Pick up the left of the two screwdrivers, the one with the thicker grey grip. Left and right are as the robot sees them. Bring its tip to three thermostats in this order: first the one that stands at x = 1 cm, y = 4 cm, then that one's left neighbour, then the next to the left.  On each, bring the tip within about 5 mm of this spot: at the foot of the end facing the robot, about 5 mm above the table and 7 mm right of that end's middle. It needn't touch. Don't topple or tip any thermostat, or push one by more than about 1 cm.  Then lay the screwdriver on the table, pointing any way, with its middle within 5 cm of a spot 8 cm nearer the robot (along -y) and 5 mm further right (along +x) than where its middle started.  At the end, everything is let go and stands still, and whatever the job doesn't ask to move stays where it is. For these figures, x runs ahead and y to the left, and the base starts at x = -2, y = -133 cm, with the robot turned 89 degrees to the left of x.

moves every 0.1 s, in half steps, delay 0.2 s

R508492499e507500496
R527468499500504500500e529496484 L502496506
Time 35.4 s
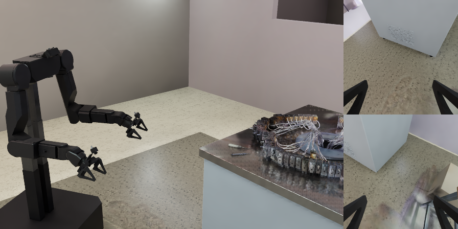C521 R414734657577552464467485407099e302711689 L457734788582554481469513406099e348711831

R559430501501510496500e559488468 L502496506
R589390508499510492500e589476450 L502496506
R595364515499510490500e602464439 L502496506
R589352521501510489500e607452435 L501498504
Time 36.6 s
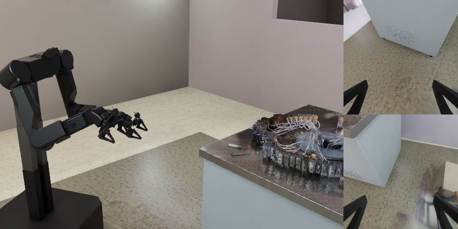C521 R441686665570554454445500417099e341689668 L457734788582554481469513406099e348711831

R499496503
R499496503
R499496503
R499494503
R499494503
R501496502
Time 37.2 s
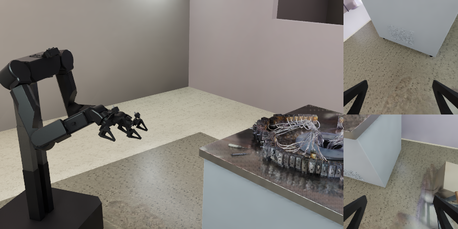C521 R441685665570555454445500416099e342688667 L457734788582554481469513406099e348711831

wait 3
B505501501
B510501502
B515502503
B518502503
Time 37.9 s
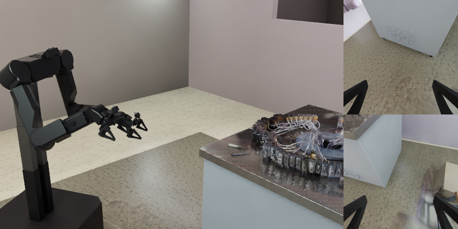C521 R442685666570554454445500416099e343688666 L458734788582554481469513406099e349711831

B520503504
B520503504
B520503504
B520503504
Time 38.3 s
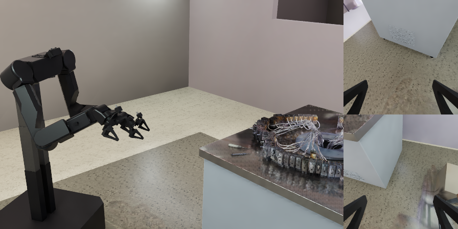C521 R447685665571554455446500416099e349688666 L463734788582554482470513406099e353711830

B520503503
B520503503
B521503504
B521503504
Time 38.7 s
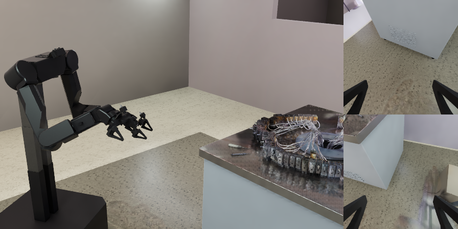C521 R453685665571554455446500416099e354688665 L467734788582554482471513405099e357711829

B521503504
B520503503
B520503503
B520503503
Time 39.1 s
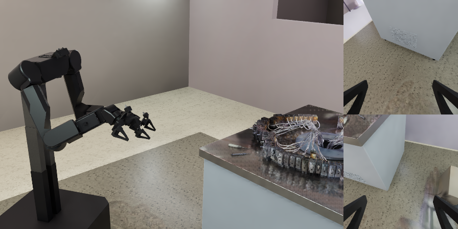C521 R459685666571554456447500415099e360688664 L472734788583554483472513405099e362711829

B520503504
B520503504
B520503504
B520503504
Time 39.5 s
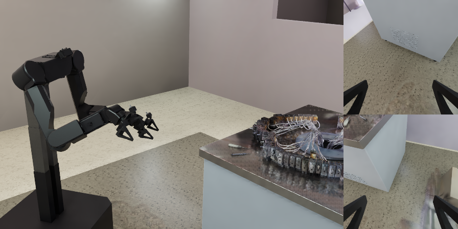C521 R463685666572554456448500415099e365688664 L476734788583554483472513405099e366711828

B521503504
B521503503
B521503503
B521503503
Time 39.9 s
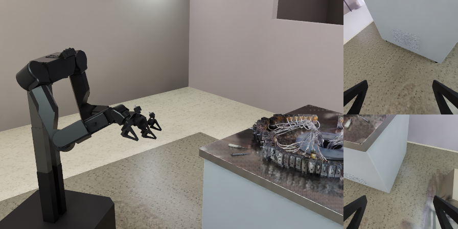C521 R469685666572554457448500414099e370688663 L481734788583554484473513405099e370711828

B520503504
B520503504
B520503504
B520503504
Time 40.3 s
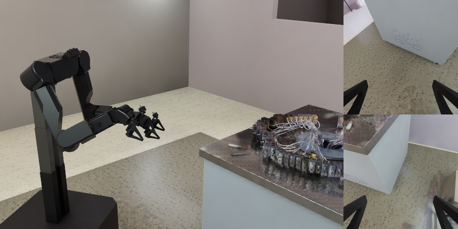C521 R475685666572554457449500414099e376688663 L486734789583554485474513405099e375711827

B520503503
B520503503
B520503504
B521503504
